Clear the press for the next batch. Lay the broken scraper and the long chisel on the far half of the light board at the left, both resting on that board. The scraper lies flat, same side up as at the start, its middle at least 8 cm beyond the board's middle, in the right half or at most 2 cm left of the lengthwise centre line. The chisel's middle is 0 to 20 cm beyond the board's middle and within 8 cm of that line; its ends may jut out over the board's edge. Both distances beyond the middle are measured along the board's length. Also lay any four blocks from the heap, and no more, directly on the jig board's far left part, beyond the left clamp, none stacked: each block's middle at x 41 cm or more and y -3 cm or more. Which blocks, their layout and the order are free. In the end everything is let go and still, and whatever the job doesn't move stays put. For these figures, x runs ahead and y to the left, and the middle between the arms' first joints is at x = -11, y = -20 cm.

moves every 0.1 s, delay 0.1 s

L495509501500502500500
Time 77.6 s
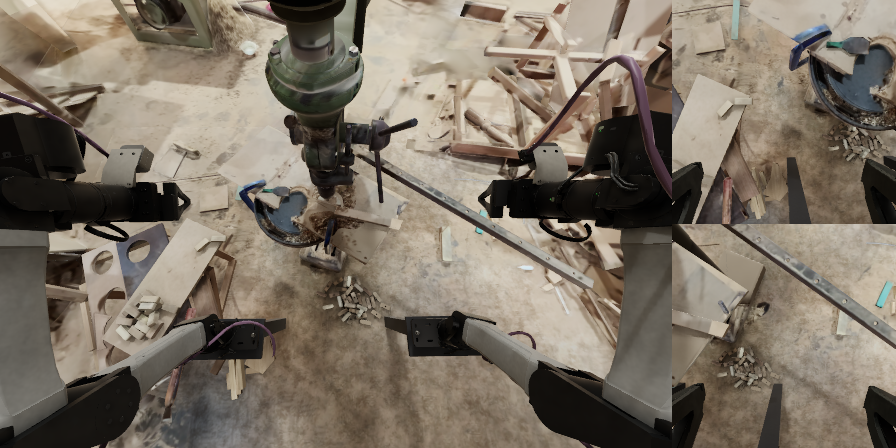C570 R588610305498589545600502500090 L413610302501590544600498501090

L491519502500503500500
L482538504499507500495
L475548507501511500495
L469559511502515501493
L466564516504519501500
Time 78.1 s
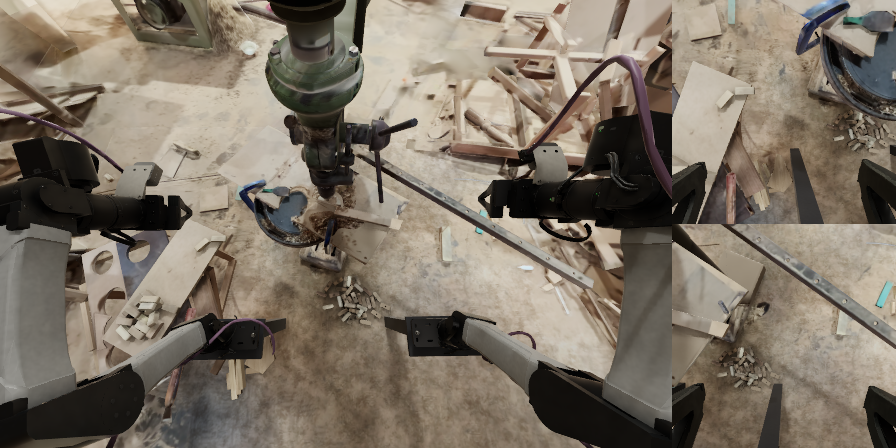C570 R588610305498589545600502500090 L405627301503593537600498498084

L464568521505521502494
L463570523506522502500
L462570523507523502494
L461569523507523503500
L460570523507523503494
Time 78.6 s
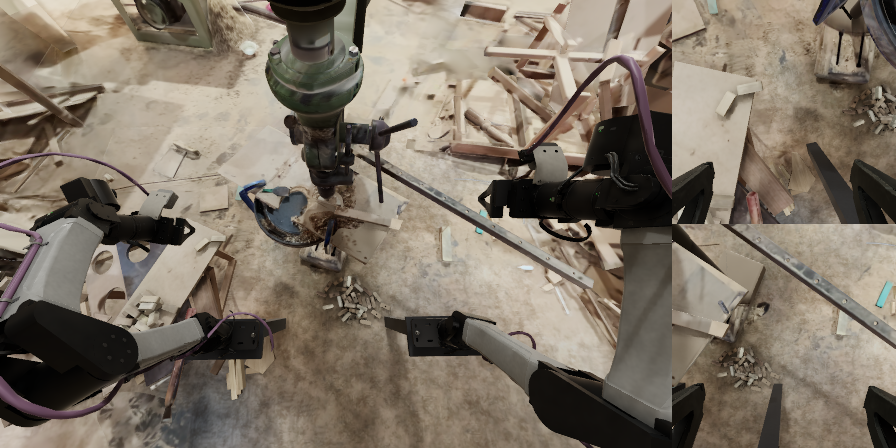C570 R588610305498589545600502500090 L391656303511594532598496480076

L461570522507522503500
L461571520506522502494
L461571518506521502500
L460567520506521503494
L460562521507520503500
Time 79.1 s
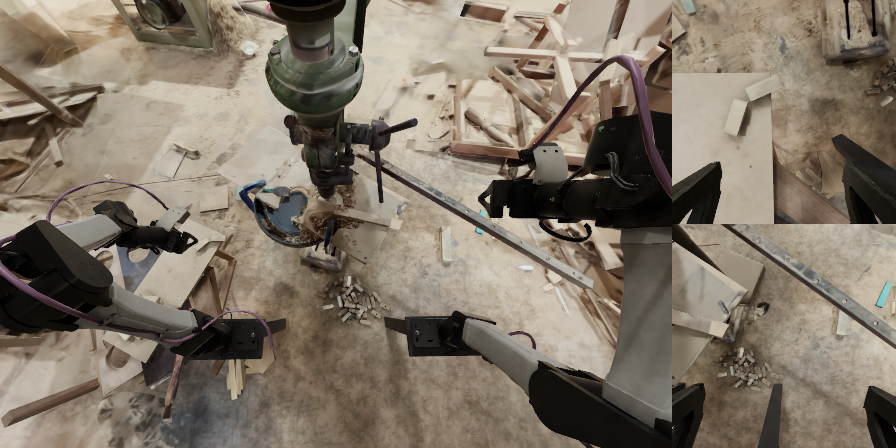C570 R588610305498589545600502500090 L376689307518595527591494459068

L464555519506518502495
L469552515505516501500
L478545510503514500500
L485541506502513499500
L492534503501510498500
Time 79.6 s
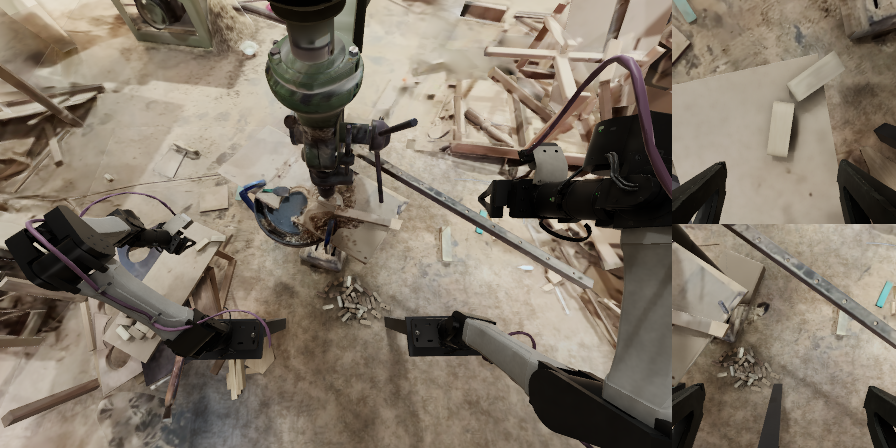C570 R588610305498589545600502500090 L361712313518595526582500442062

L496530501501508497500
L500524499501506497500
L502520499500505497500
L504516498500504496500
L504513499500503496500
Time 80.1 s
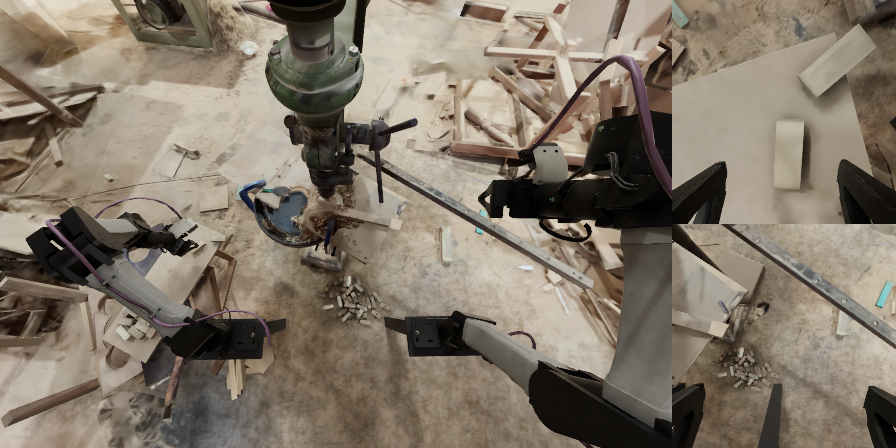C570 R588610305498589545600502500090 L358722314520595525576501435062

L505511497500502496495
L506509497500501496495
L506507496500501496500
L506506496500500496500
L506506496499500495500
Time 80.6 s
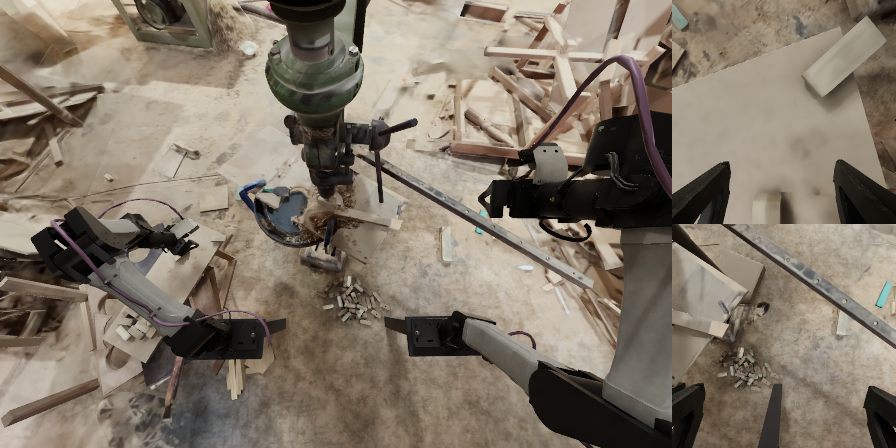C570 R588610305498589545600502500090 L357724314519595525575502434058

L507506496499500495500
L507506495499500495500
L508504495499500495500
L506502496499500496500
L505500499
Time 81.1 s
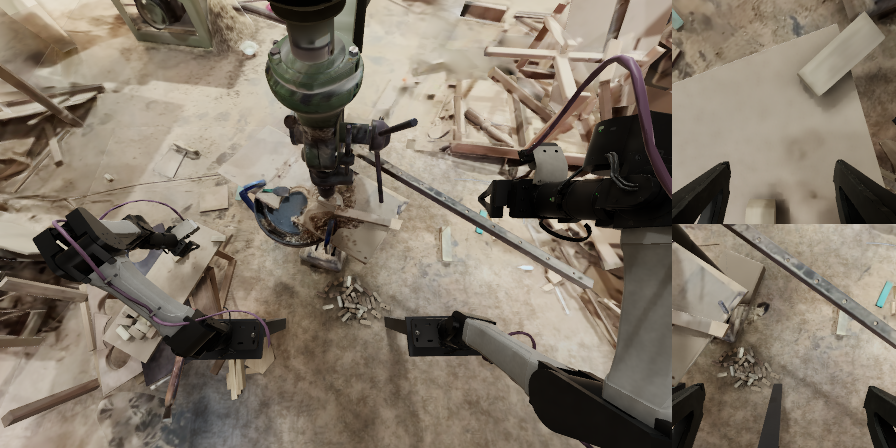C570 R588610305498589545600502500090 L358725314521595524575500434058

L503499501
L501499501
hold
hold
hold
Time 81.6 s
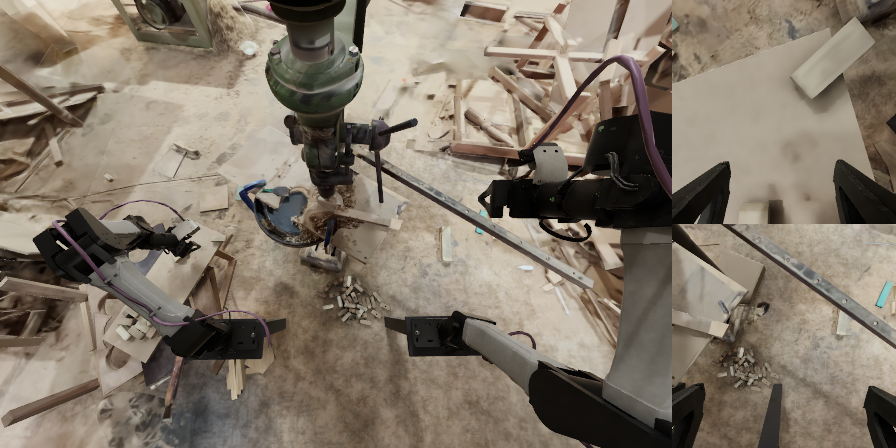C570 R588610305498589545600502500090 L359725313523594524575499434058

hold
L491500494
L483500488
L472499480
L466499473
L469499474
L476500477
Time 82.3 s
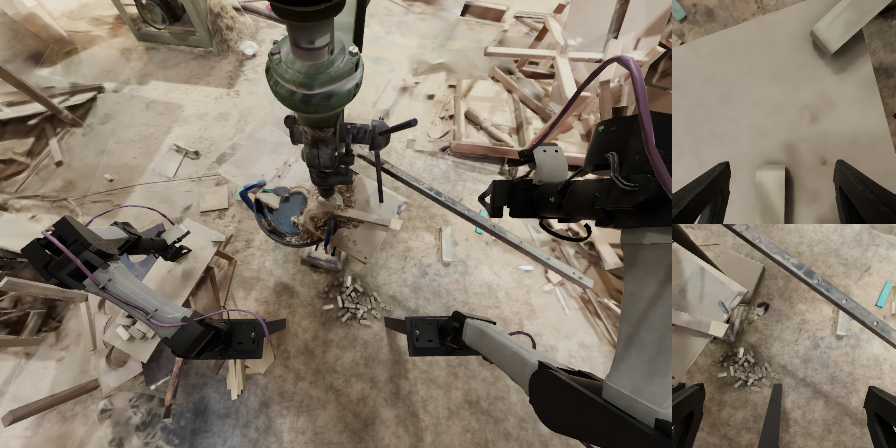C570 R588610305498589545600502500090 L347725307521594526576500435058

L487501482499503498500
L493501486499503498500
L496501489499502498500
L496500491
L497500493
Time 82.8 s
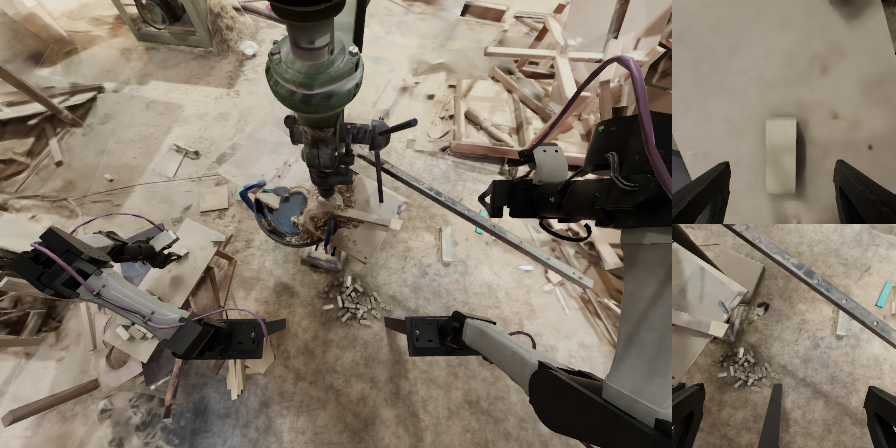C570 R588610305498589545600502500090 L342725303523594525575500434058

L498500494
L499501495
L500501496
L501501497
L501501497
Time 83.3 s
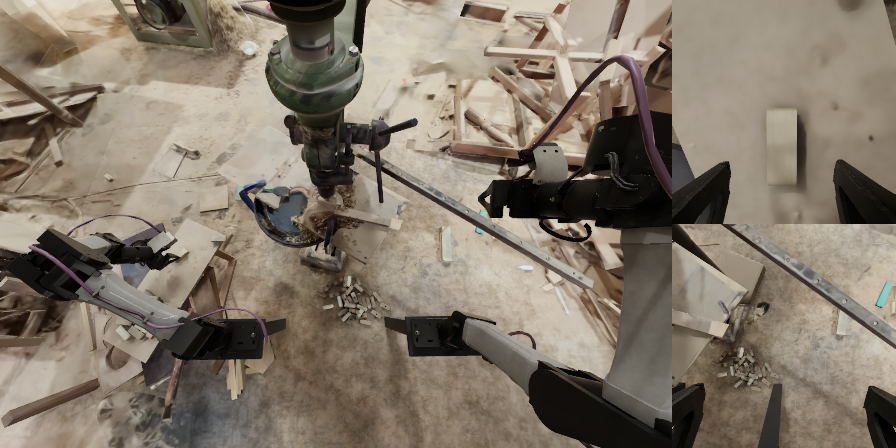C570 R588610305498589545600502500090 L341725302523594525575500434058

L501501497
L501501498
L501501498
L501501498
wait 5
L498508499
L495516498
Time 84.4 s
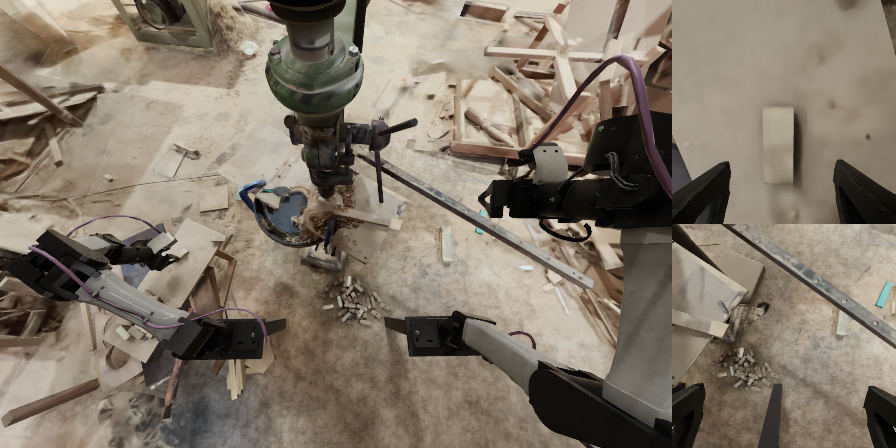C570 R588610305498589545600502500090 L341725301524594525575499434058

L495522499
L497524500
L498519503
L496514506501501503500
L494509507501501503500
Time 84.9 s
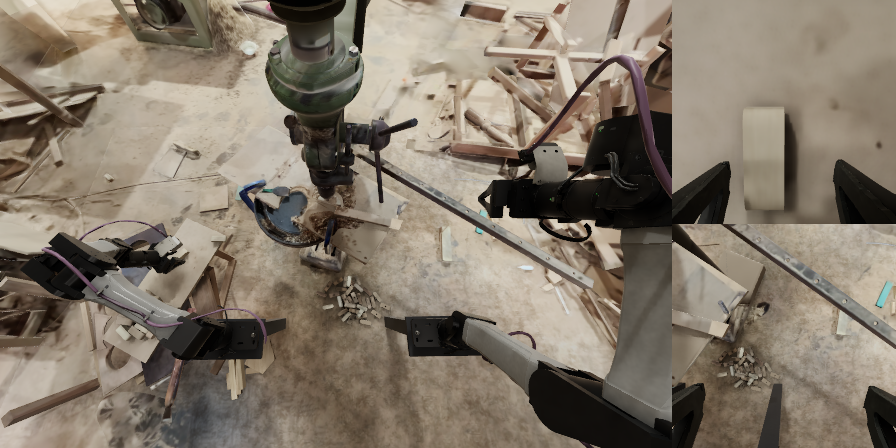C570 R588610305498589545600502500090 L342734299526594523575496434058

L494507508501501503500
L495505506501501503500
L497505505
L497503504
L497502504
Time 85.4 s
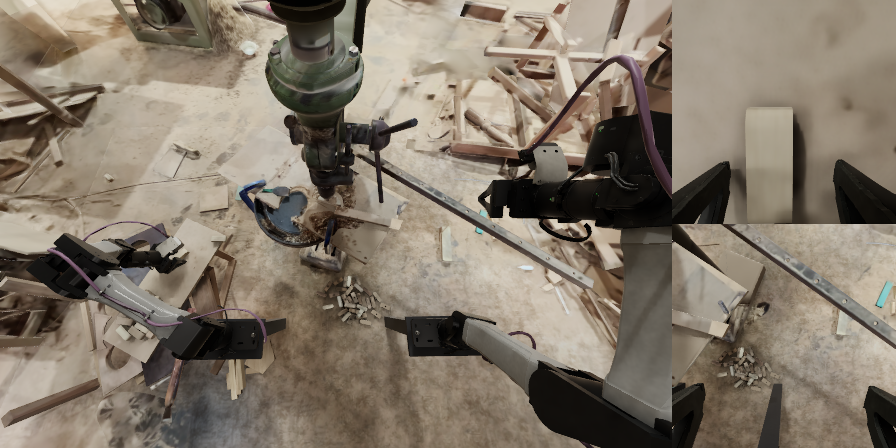C570 R588610305498589545600502500090 L341736300525594524575497434058

L497501504
L496501504
L496500504
L497500504
L498500503
L499500502
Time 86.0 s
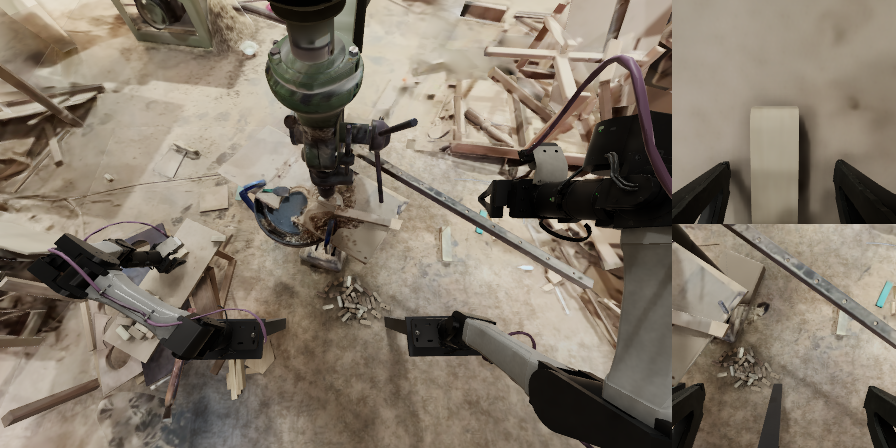C570 R588610305498589545600502500090 L340737301524594525575498434058

hold
hold
hold
L500501499500500500460
L500501499500500500460
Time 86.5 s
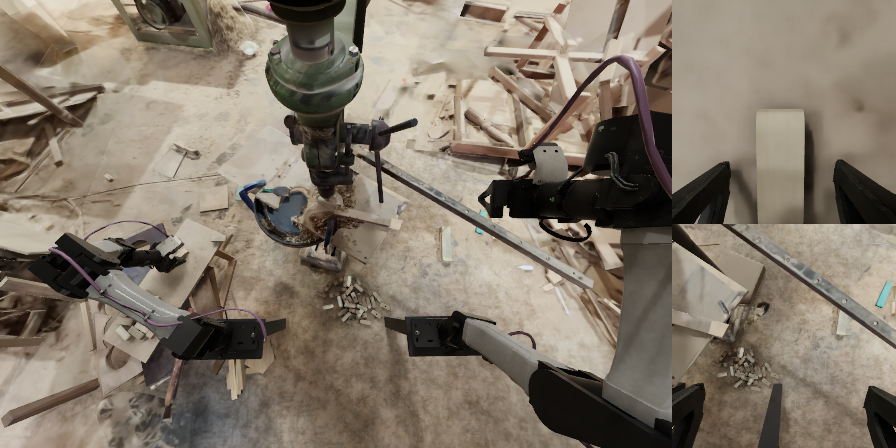C570 R588610305498589545600502500090 L340736301524594525575499434049

L500501499500500500460
L501501499500500500477
L501501499500500500478
L501501499500500500478
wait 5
L497492502
L494483505
L494468505500499500490
L494453505500498500490
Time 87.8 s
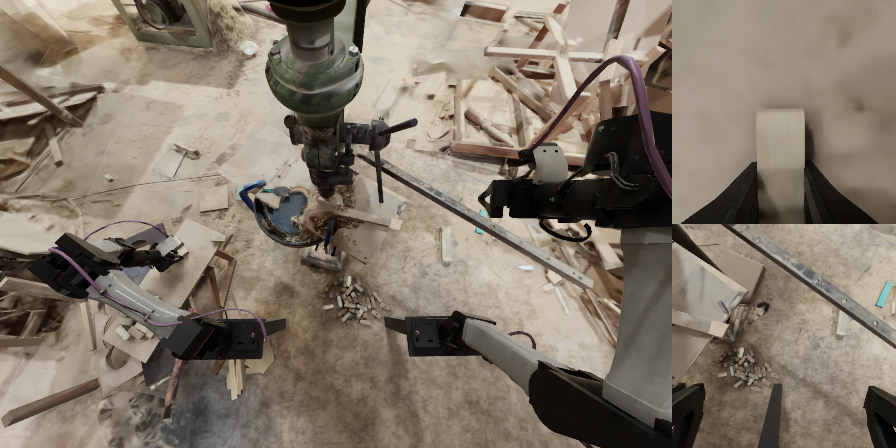C570 R588610305498589545600502500090 L340736301524594525575498433022

L496431508500495501490
L498414513501492502490
L511409525501489502490
L525412535501488501490
L541420542500487499490
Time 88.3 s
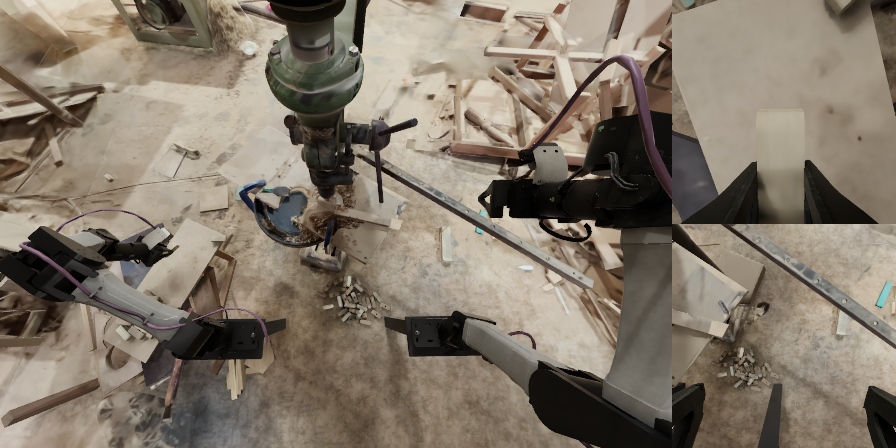C570 R588610305498589545600502500090 L342715304521594526578500438022

L549426545499485498490
L550427545500483498490
L548426544500481499490
L548427543500480500490
L549429542500480500490
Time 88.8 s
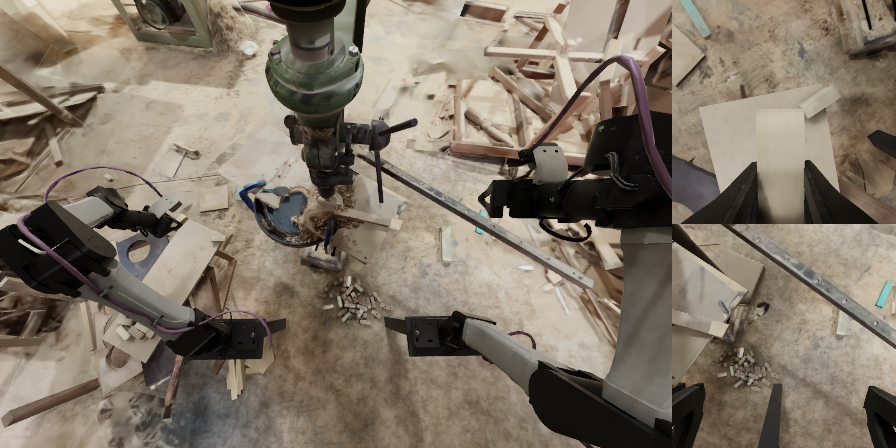C570 R588610305498589545600502500090 L365687325518594529585500448022

L555437541500480499490
L558443541499479499490
L561449544500479500490
L562451547502478501490
L564458546503478502490
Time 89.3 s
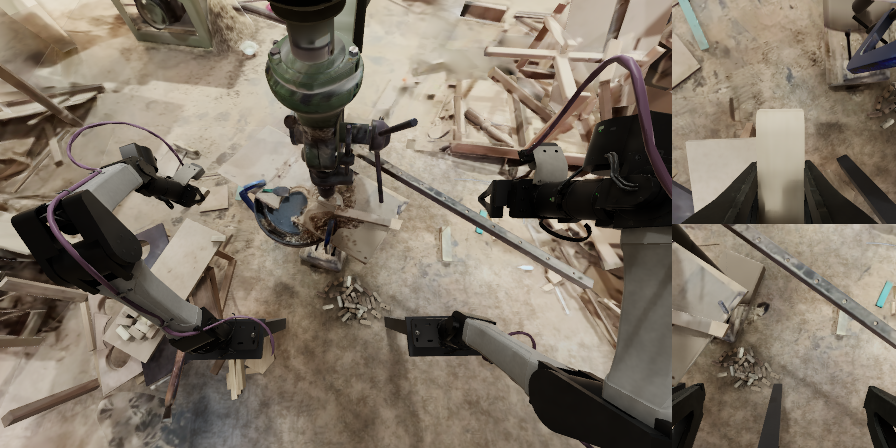C570 R588610305498589545600502500090 L390674340515595527591497460022

L565464546504478502490
L566470545504478502490
L567478545504478501490
L564489542502478500490
L561495539500478500490
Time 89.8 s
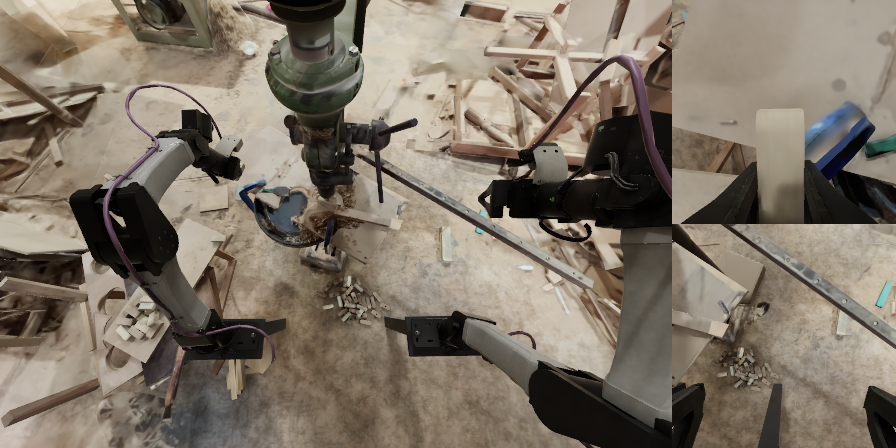C570 R588610305498589545600502500090 L423665358509594532597499474022

L554495535500479501490
L548493532501480501490
L536500524501482501490
L527508518501483501490
L511516510500486501490
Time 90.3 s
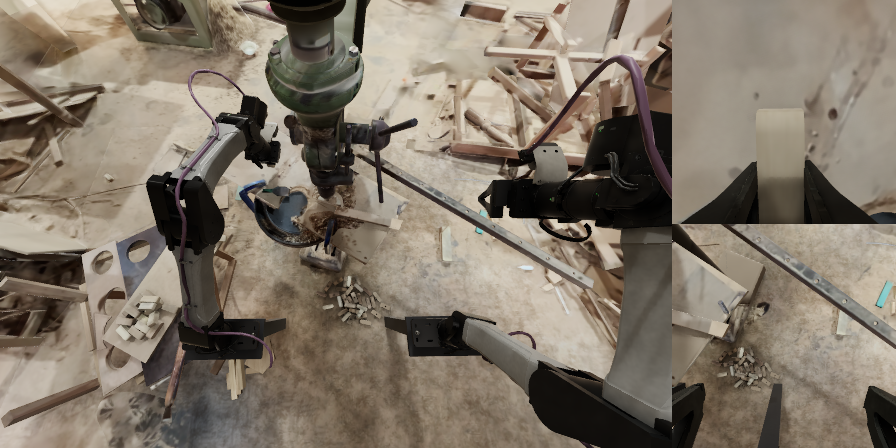C570 R588610305498589545600502500090 L448668371505595532599498489022

L502518507501489502490
L496512506503492502490
L495507508505494501490
L495504509505495501490
L495500511505496501490
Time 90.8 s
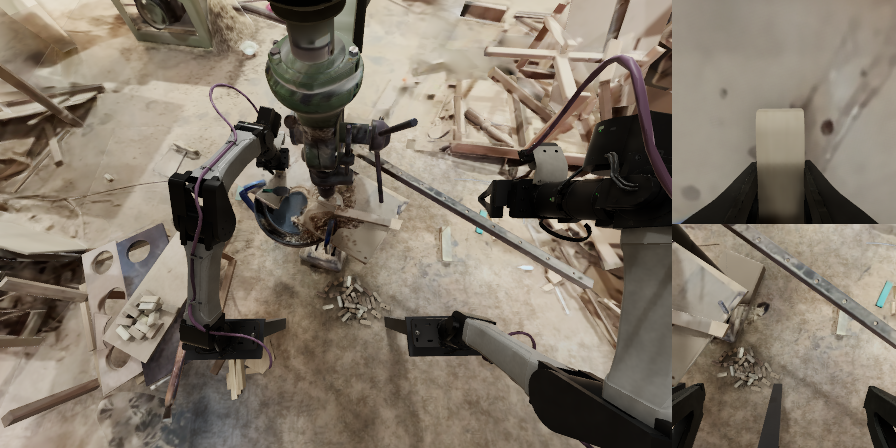C570 R588610305498589545600502500090 L451678370502596528600499497022

L496497512506496501490
L496498510505497501490
L496498508504497501490
L496497507504497501490
L496496507503497501490
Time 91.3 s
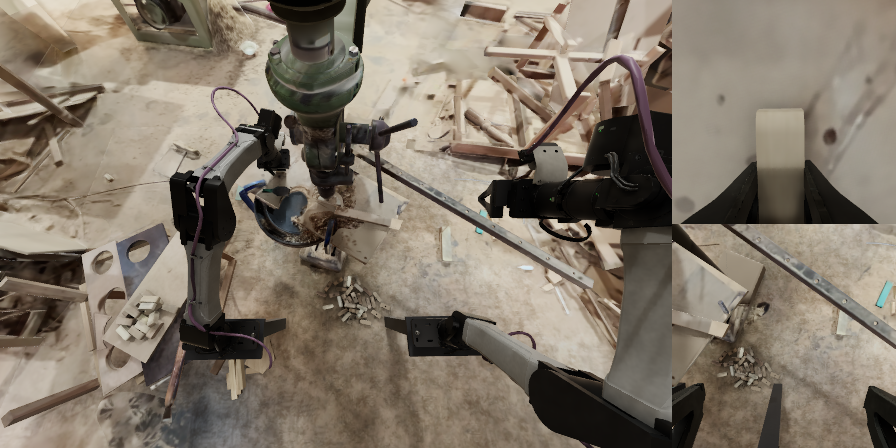C570 R588610305498589545600502500090 L451679371502595530600499498022

L496495507503497501490
L496495506503497501490
L496495506503497501490
L497495506503498501490
L498496505
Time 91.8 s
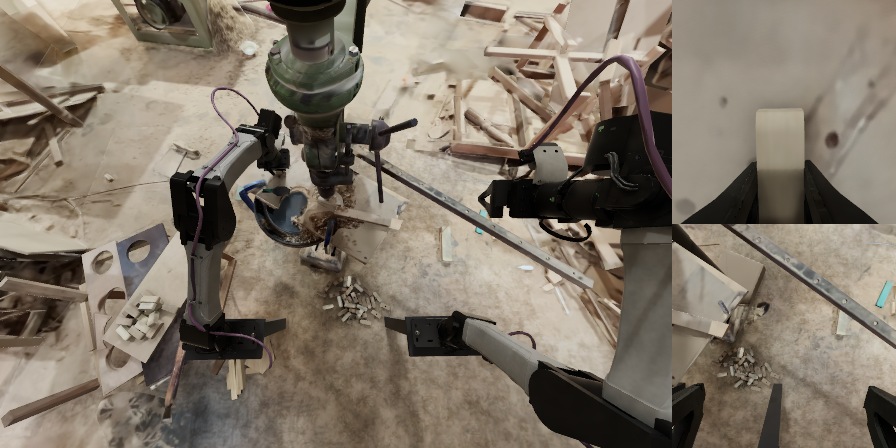C570 R588610305498589545600502500090 L451679372501595531600499499022

L499496504
L500496503
L500497502
L500497502
L500497501
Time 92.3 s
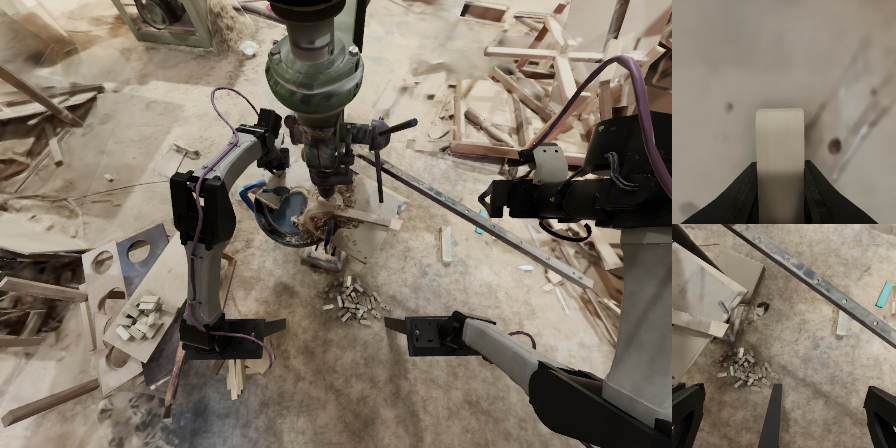C570 R588610305498589545600502500090 L450679373500595533600500500022

L500497501
L500497501
L500497501
L500497501
L500497501
L500498501
L500498501
L500498501
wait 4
L500500499500500500519
L500499499500500500519
L500488501502500499517
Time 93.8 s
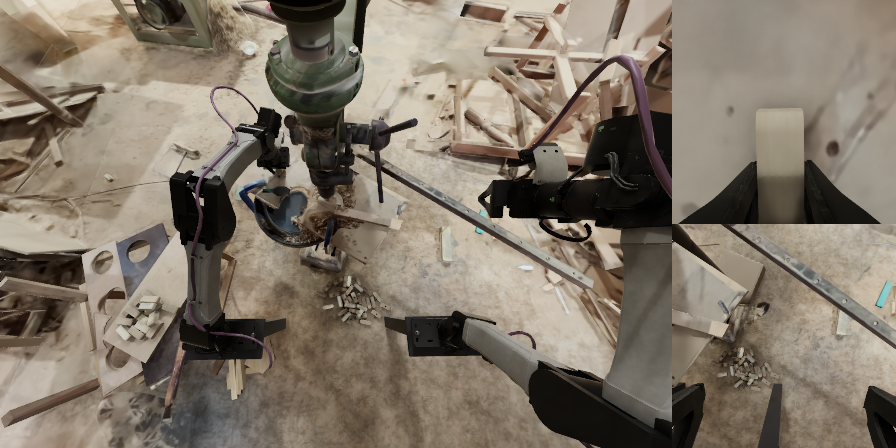C570 R588610305498589545600502500090 L450678373500594533600500500031

L501477502504500499500
L501461505507500498500
L502444508511500498500
L502441507510509498500
L502446504508518498500
